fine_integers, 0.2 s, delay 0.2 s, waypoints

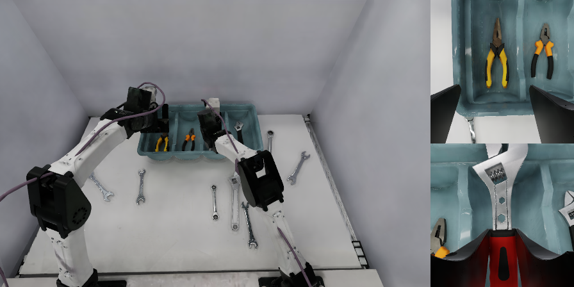R 626 -70 70, 90 -4 -42, -3 -100 4, 33. L 521 157 182, 74 -1 -67, -1 -100 0, 91. Camera -52 -66 799, 62 -2 -79, -2 -100 0
62590,-6995,7013,26101,-81,16590,3264,52078,15737,18201,28654,-133,12714,9141

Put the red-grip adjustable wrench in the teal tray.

62587,-6985,7028,26109,-77,16597,0,52117,15729,18258,28616,-161,12662,9260
